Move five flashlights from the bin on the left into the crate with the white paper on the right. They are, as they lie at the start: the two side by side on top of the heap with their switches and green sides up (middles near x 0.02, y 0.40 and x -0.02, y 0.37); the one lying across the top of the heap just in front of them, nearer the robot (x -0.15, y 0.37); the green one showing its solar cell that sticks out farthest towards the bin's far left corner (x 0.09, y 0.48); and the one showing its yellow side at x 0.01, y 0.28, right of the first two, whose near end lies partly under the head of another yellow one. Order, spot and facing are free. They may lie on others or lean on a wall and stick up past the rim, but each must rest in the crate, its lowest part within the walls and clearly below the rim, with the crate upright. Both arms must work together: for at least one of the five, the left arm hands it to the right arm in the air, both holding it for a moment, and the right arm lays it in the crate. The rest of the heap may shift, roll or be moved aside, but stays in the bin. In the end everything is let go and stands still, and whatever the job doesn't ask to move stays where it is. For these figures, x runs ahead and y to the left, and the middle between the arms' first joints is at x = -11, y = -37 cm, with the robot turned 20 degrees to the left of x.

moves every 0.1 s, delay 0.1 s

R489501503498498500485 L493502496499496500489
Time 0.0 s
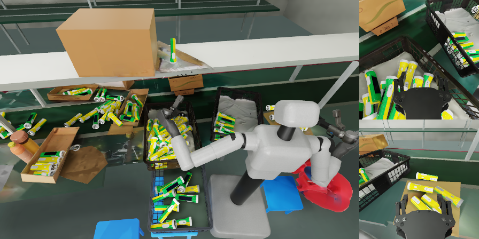C548 R750740477469527591594499533072e723759366 L509741489544558568584501445073e514718372

R479501507496496499485 L486504492498491501489
R469501510494495498490e515489491 L481507488498488501493
R465501511493494498500e519486490 L480507487498487501500
R470505507494494498500 L483506489498489501500e505497484
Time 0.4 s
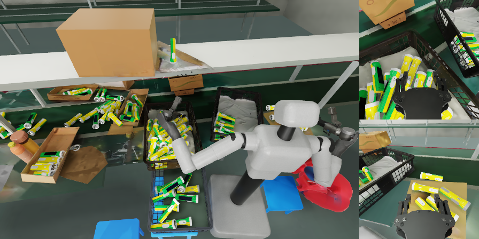C548 R742739480465533588593500537058e726758366 L503743486534560572590501457063e516720369

R471503508495495499500 L483505489498489501500e505496485
R468503510493495499500 L480509486497487501500
R471500509495495499500e518489502 L483507488498490501500
R471500509495495499500e519488504 L484505489498490501500
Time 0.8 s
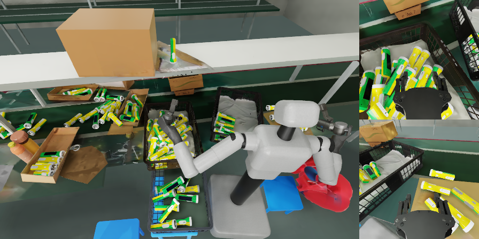C548 R730741483459540582590503543058e731755367 L495746482520563575596501473063e518721363

R467505508493494498500 L480506488497487501500
R471501508495494498500 L483505489498489501500
R471500509495494499500 L483504490498489501500
R467501510494494499500 L480505488498487501500
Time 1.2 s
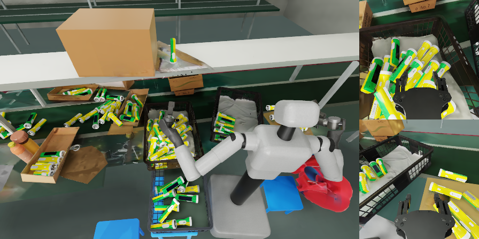C548 R718742487454548575587505549058e738751371 L488748477507566575599502489063e521724360

R471501508496495499500 L484504490499490501500
R471500508496495499500 L484505490499490501500
R467501510494494498500e514490527 L480506488498487501500
R472500509495495498500e513489524 L484505490498489500500
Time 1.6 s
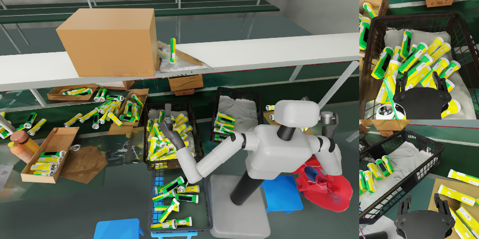C548 R706742491450554568583508555058e742749379 L480751473493568573600503506063e523726358

R473502509495495498500 L484504491498490500500e503501497
R468502510494494499500 L481506489498488501500e503502497
R474503508494495498500e525469520 L483506488498489501500
R475504508494496498500e520470523 L485506489498489501500
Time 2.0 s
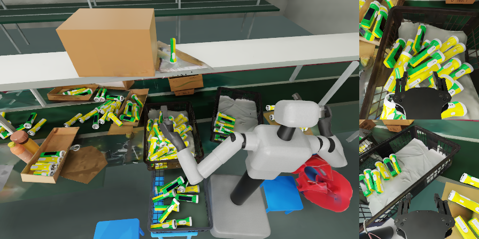C548 R694742495446559560579512560058e749741389 L472753468480570568597505523063e524728358

R473503509494495498500 L484506490498489501500
R475502508495495498500 L486505491499491500500e501503501
R486501505498498499500 L492503495499495500500e499496498
R489502504498498499500 L492504494498495501500
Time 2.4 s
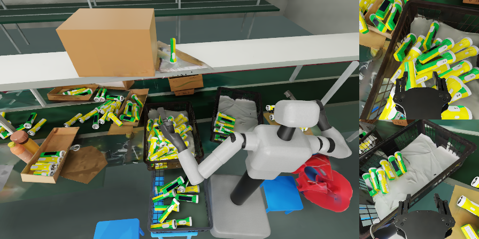C548 R684743498444564552576515564058e754732399 L466755465471571564593506536063e526732358

R487502504497497499500e504486515 L491502495499494501500
R488501504497498499500e504485515 L493502497500495500500
R491501504498499499500 L495503497499496500500e498494497
R492501503 L496503497499497500500e497490495
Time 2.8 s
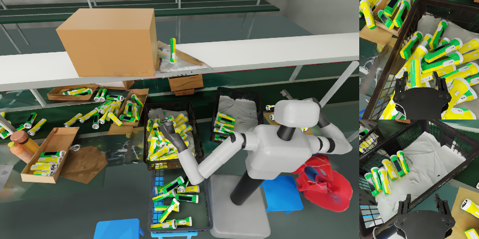C548 R679743499443566548574517565058e755728404 L463756463465572560590508543063e526732359

R493501502499499500500 L495502496498498501500
R494501502498498500500e504487507 L495501497499498500500
R495501502e505485506 L496500498500498500500
R498501503 L496500499500498500500e497489495
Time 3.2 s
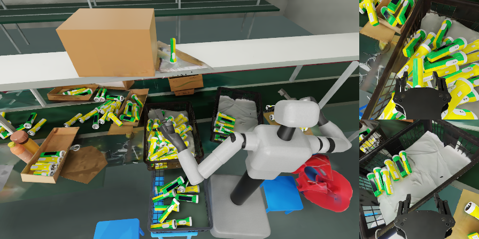C548 R676743500441567545573518566058e755726407 L461757461463573558589509545063e525730358

R496501502499499499500 L497501498500498500500e496486493
R496500501e503489505 L495501496
R497500500e504489502 L498501498
hold
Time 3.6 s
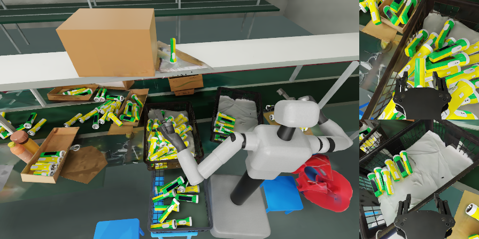C548 R674743501441568544572519567058e756723409 L460757461462573557588509547063e525727356

hold
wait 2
L497509504497500498490
L494519508494500497490
L496515507496501498493
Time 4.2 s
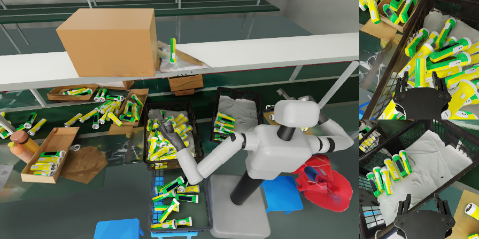C548 R675744501442568544572518567058e756722409 L459759462463575555588509547057e523726357

L498514504498501499500e493484500
L498516501e494482497
L497519498496500500500
L498514498
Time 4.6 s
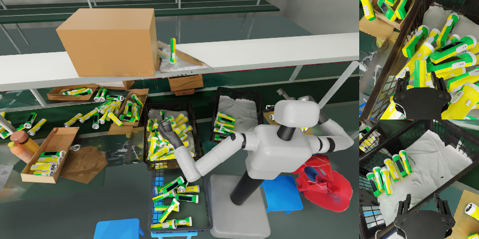C548 R675744501442568544572518567058e756722409 L458765463464577553588509546053e520721359

L500509500
L500509500e497490498
L499509499e497488498
L499509497
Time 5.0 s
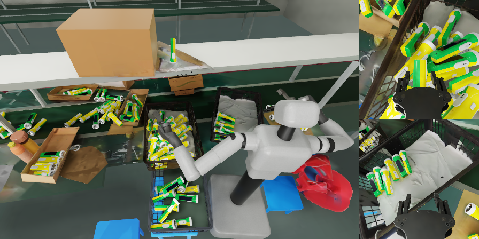C548 R675744501442568544572518567058e756722409 L457769464465577553588509546053e519719359

L499508498
L500507500
L500507500
L500504500e498492500
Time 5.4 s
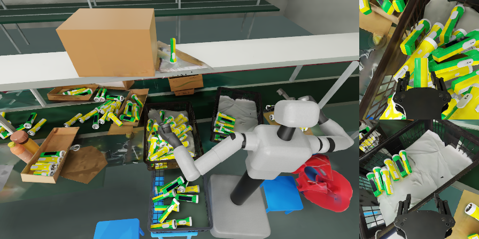C548 R675744501442568544572518567058e756722409 L457772463465578552588509546053e519718358

Le498492500
hold
hold
hold
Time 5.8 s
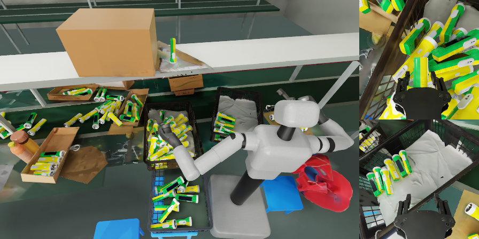C548 R675744501442568544572518567058e756722409 L457772463465578552588509546053e519716358

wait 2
L500500500500500499460
L500500500500500499460
L500500500500500500460
L500501500500500500469
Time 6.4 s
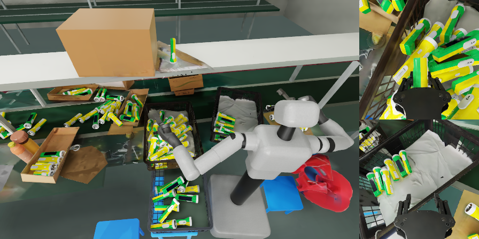C548 R675744501442568544572518567058e756722409 L457772463465578552588509546032e518716359

L500501500500500500469
L500501500500500500469
R489498499499502503500 L498490505501500500490
R478495497497504507500 L496480511502501500490
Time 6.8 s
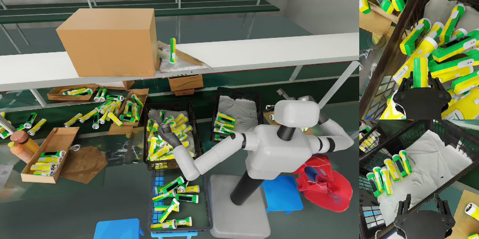C548 R674743501442568545573519566058e756723410 L457772463465578552588509546032e518716359

R468495494496504510500 L500468515505502500490
R467494495496505510500e496503506 L506464514507502499490
R470495495497504509500e501494505 L507469511506502499490
R472497495497504507500 L510471511506502500490e500493496
